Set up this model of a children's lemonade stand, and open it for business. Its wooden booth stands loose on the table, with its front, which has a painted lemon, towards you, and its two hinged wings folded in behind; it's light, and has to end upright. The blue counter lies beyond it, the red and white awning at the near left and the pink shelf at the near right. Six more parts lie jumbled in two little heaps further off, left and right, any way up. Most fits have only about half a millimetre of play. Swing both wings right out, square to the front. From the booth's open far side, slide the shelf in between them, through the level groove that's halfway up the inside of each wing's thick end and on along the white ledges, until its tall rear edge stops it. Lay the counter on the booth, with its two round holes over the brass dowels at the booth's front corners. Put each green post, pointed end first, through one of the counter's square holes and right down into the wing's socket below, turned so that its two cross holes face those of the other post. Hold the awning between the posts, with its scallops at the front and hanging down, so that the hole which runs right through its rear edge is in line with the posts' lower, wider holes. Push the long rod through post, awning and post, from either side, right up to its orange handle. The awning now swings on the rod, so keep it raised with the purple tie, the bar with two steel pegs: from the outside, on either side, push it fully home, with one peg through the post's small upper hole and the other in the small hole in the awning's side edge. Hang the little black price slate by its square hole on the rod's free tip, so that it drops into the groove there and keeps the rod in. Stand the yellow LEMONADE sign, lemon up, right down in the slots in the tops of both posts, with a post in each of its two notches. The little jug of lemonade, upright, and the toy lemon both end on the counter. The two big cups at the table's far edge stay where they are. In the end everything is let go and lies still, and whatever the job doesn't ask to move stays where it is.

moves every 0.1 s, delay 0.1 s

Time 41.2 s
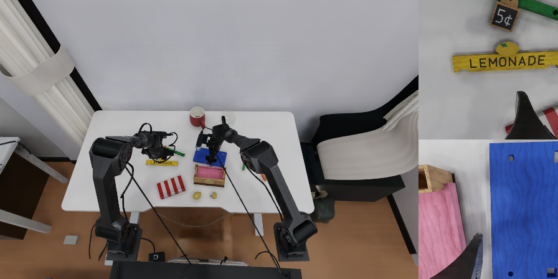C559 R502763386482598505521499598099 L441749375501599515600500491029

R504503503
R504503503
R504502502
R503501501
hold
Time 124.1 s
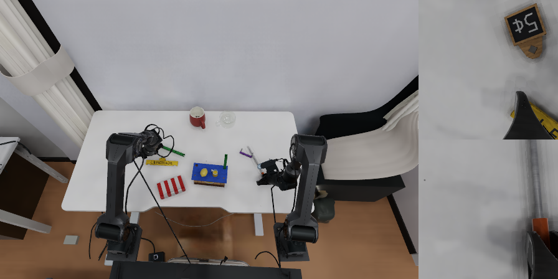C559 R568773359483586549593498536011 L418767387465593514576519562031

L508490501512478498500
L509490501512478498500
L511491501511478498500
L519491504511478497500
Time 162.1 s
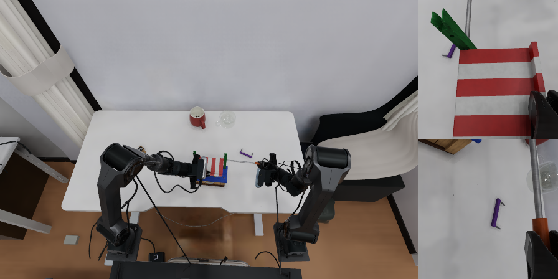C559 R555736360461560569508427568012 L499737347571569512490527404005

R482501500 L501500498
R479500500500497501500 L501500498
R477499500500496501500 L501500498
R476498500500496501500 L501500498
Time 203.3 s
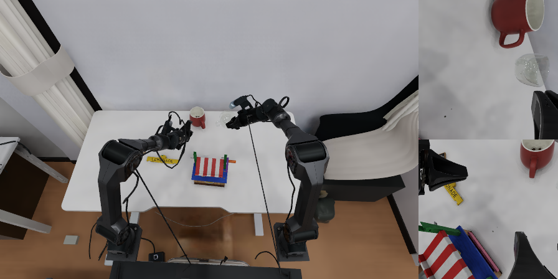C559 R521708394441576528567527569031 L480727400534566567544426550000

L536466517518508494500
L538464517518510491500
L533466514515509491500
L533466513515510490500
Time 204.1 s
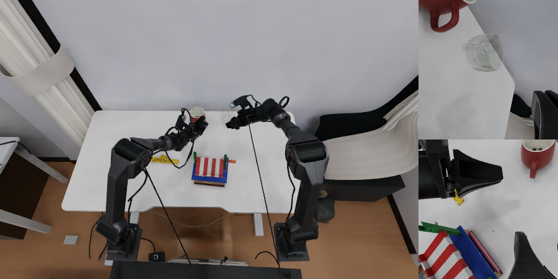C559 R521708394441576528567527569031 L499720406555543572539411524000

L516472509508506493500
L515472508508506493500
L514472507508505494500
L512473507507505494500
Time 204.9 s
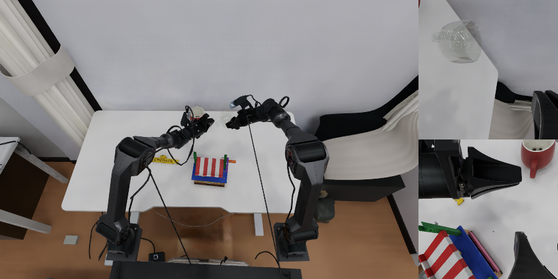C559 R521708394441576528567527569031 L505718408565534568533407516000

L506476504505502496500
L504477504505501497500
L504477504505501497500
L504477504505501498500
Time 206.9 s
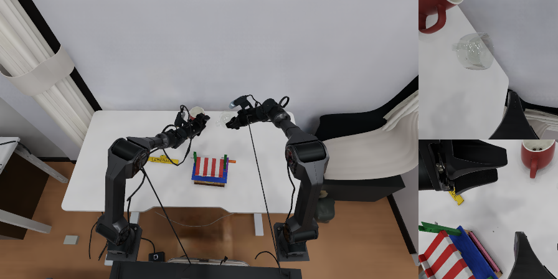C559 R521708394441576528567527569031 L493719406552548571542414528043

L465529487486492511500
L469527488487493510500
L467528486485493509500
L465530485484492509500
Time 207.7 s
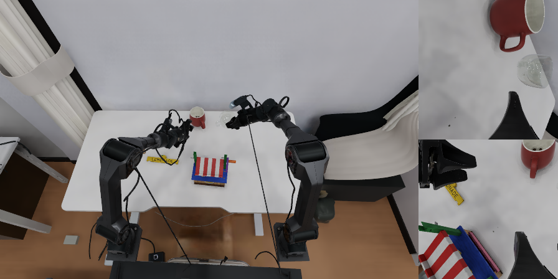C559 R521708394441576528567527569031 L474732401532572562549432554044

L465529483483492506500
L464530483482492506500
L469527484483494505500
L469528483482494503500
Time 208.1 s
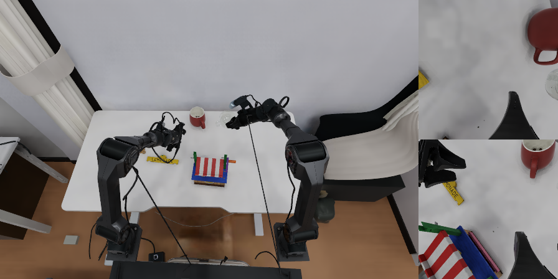C559 R521708394441576528567527569031 L463738397522582553547444568044

L467531483481493502500
L471530483482493502500
L471531482481493501500
L468532481480492500500
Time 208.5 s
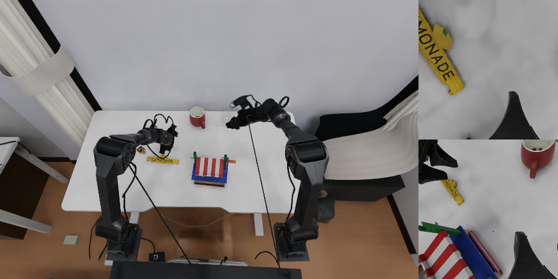C559 R521708394441576528567527569031 L452745394517590539541457581044

L473529482482493499500
L472530481482493498500
L470531480481492496500
L476526481483493496500
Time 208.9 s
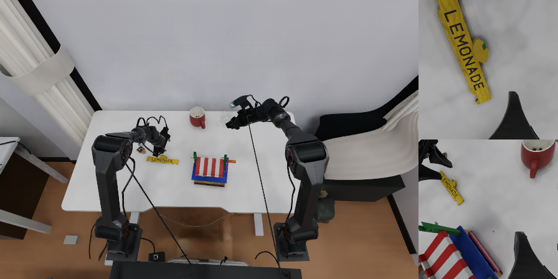C559 R521708394441576528567527569031 L443751391516595528534468589043

L477526481483493495500
L478525481484493494500
L480524481484494494500
L487519483487496495500
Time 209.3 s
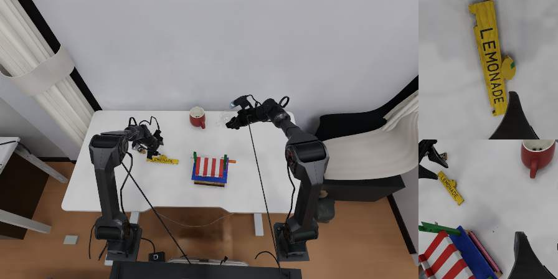C559 R521708394441576528567527569031 L435756389519597517524479595044

L490517485489496495500
L491516486490496495500
L492516486490497495500
L493514486491497496500
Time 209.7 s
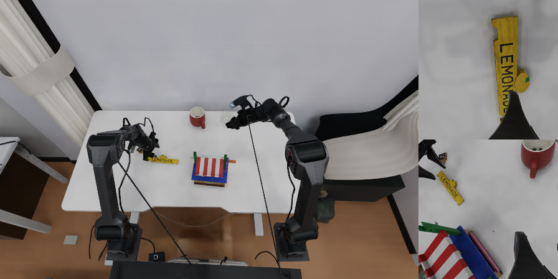C559 R521708394441576528567527569031 L430760387522597511518485597044

L495513486491498496500
L496512487492498496500
L496513487492498496500
L496513487492498496500
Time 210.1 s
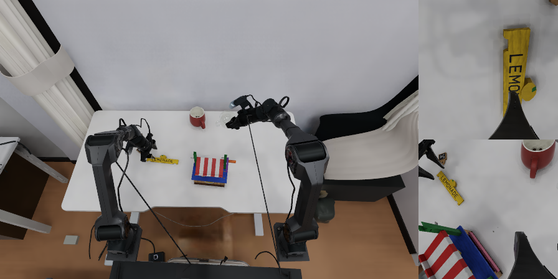C559 R521708394441576528567527569031 L427761386524597509515487598044

L498511487492498496500
L501509488493499497500
L502508489494500498500
L503507490495500498500
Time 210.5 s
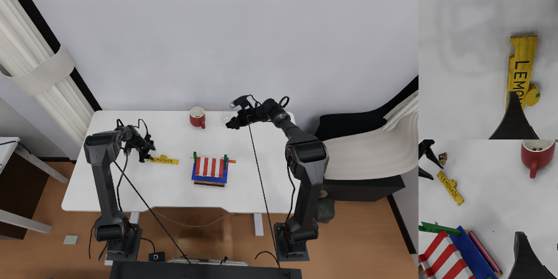C559 R521708394441576528567527569031 L426762386525596507513489599044

L503507489495500498500
L503508489495500498500
L503506491496500499500
L502504494497500499500
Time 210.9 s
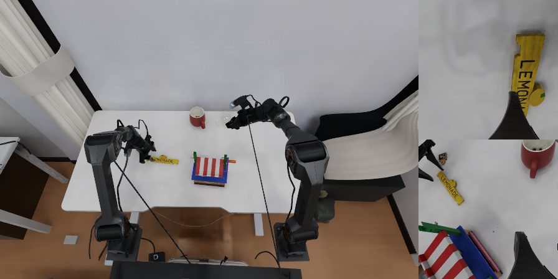C559 R521708394441576528567527569031 L427763384527596504514492599044

L501502496
L500501498
hold
hold
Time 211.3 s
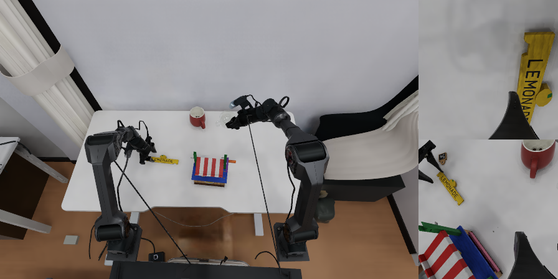C559 R521708394441576528567527569031 L427764383527596503514493599044

hold
L504513501
L509527503501500501500
L508527504
L507520507503501501500
L504510509504501501500
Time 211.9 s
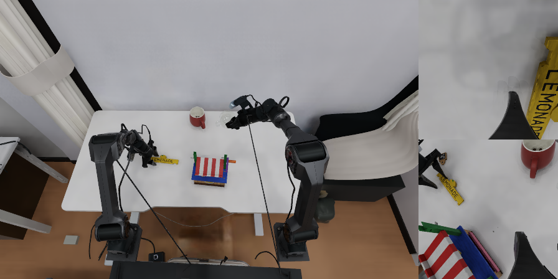C559 R521708394441576528567527569031 L429772381527596501513496599044

L503505509504501501500
L502502507503500501500
L502500507503500501500
L502500507503501501500
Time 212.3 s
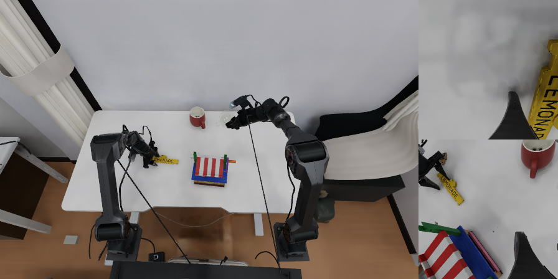C559 R521708394441576528567527569031 L429773382528596501513495599044

L502501507503501501500
L502500507503501501460
L501501505502500501460
L500501503502500501471
L499500501501500500476
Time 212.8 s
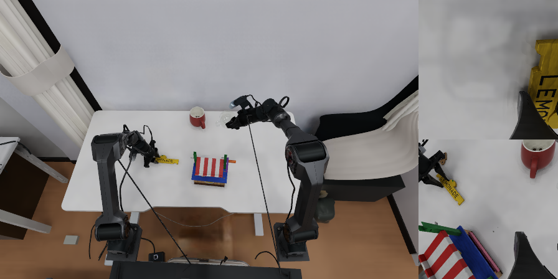C559 R521708394441576528567527569031 L430773383527596503514493599025

L499501501501500500476
L499501500500499500476
hold
hold
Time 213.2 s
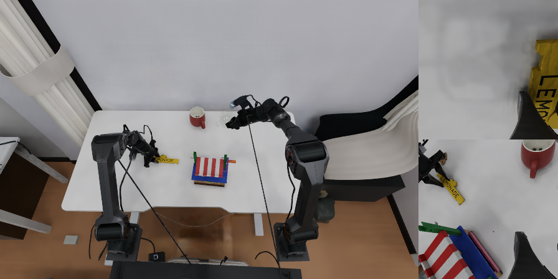C559 R521708394441576528567527569031 L430773384527596504514492599025

R493493491494503503500 L499486497
R485485482489505506500 L500472496498500500490
R482481478486507508500 L506461500501503499490
R482479478487506508500 L512453507504507498490
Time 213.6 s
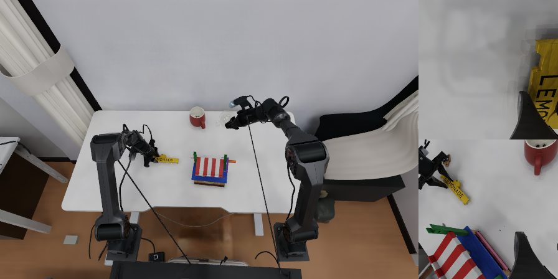C559 R518704390438575523569537562031 L430766385527596506513490599025

R484481480488506507500 L517453507505510497490
R485483480488506507500 L524457509506512496490
R485483479487506507500 L528460511507515495490
R486484480488505506500 L529463513508515495490
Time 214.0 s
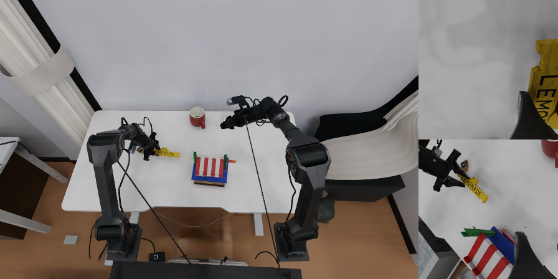C559 R513699385434573518569550552031 L437756389531595509524483595025

R486484479488505506500 L530462515509515495490
R485484479487505507500 L531461516509515494490
R486484480488505507500 L529462515509514494490
R491489486492503505500 L530461514509515494490
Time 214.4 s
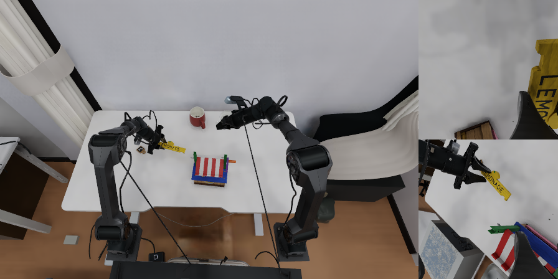C559 R509694381430570514568560542031 L444748394536592513535473590025

R495494491496502502500 L530460514509516494490
R498497494 L529461513509515495490
R499499495 L531460511510515495490
R500499497 L533459509510516494490
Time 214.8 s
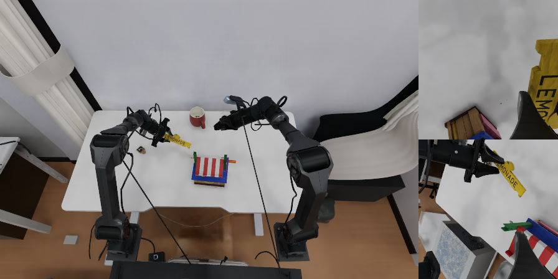C559 R507693379429569513568562539031 L453739399543589517546463581025

R500499497 L531461506509515495490
R500499498 L531460502509516495490
L533458500510516494490
L531461498510515494490
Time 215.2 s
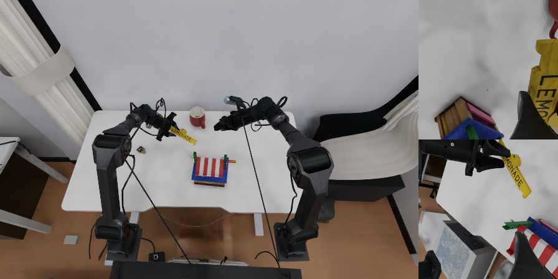C559 R507693378429569513568562539031 L464729401551584519556452568025

L532460495510516494490
L533458493510516495490
L532460492510515495490
L533458490510516495490
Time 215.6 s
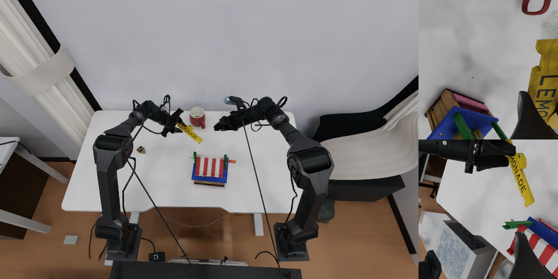C559 R507693378429569513568563539031 L472722400557580519561444556025

L534458489511516494490
L532459488510516494490
L533458487511516494490
L533459487510516494490
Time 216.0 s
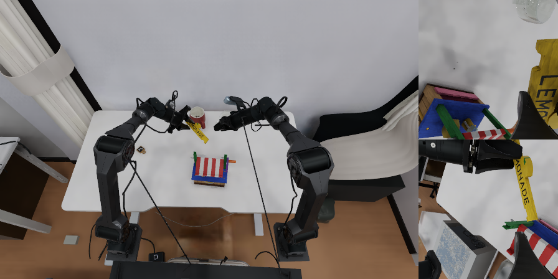C559 R507693378429569513568563539031 L483712398564575518565435538025

L531460487510515495490
L522468489507511496490
L518471490506510496490
L516473491506509497490
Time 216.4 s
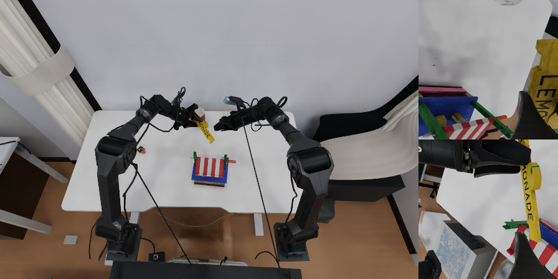C559 R507693378429569513568563539031 L490706396568571516566430527025

L516473491506509497490
L515474490505509497490
L513476490505508497490
L511477491504507497490
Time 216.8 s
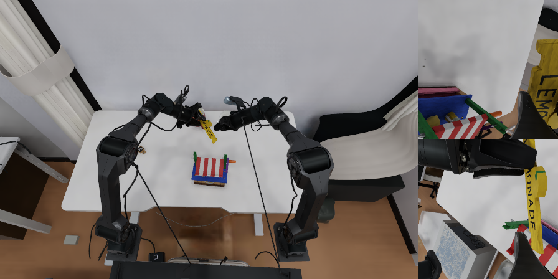C559 R507693378429569513568563539031 L493703395570569515566428521025

L510478492504506497490
L509478492504506497490
L510479492504506497490
L509480492503506498490
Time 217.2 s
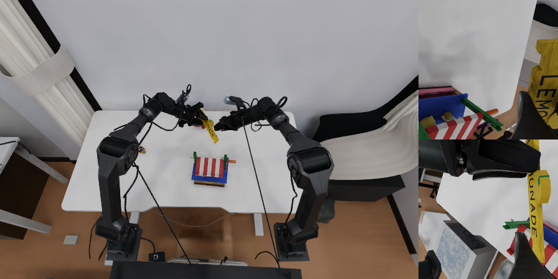C559 R507693378429569513568563539031 L496701395572568515566427517025

L506481493503505498490
L504483493502504498490
L502486493501504499490
L502486493501504499490
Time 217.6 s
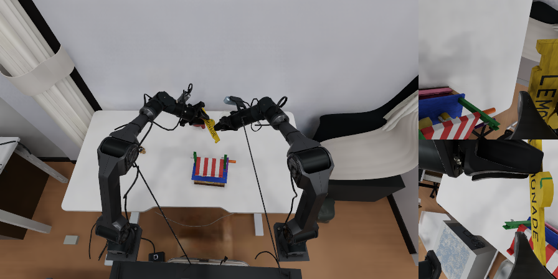C559 R507693378429569513568563539031 L497699394572567514566426515025

L502486494501504499490
L502488495501503499490
L501492497
L500496498
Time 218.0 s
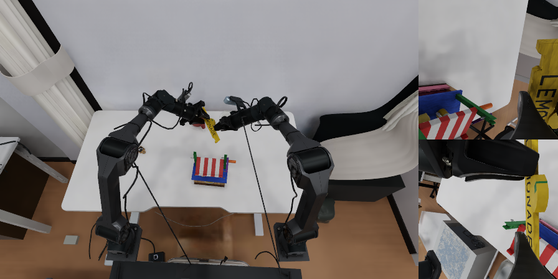C559 R507693378429569513568563539031 L497696393574567513565425513025

hold
hold
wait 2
R491507504500499501500 L500500501
R482514508500498501500 L500501500
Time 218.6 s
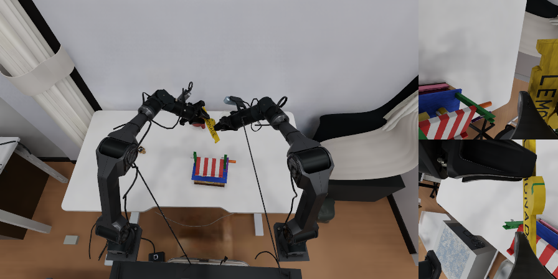C559 R507693378429569512568563539031 L497696393574567512565425512025

R481516508
R484513507
R490508506
R493504506
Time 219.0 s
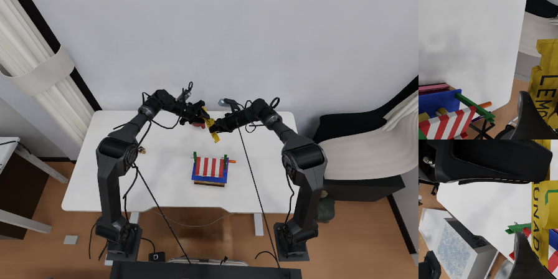C559 R502698379429569510567563539031 L497696393574566512565425512025

R496502506
R498501505
R498501505
R498501505
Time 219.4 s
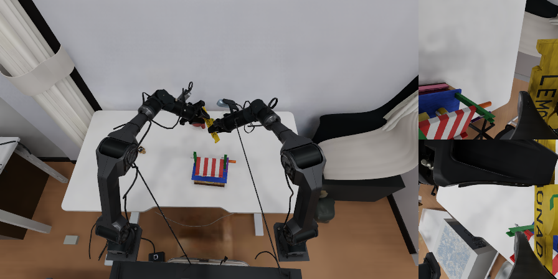C559 R501698379428569510567563539031 L497696393574566512565425512025

R499501504501500501469
R499501502500500501469
R500500501500500500484
R500500500500500500494
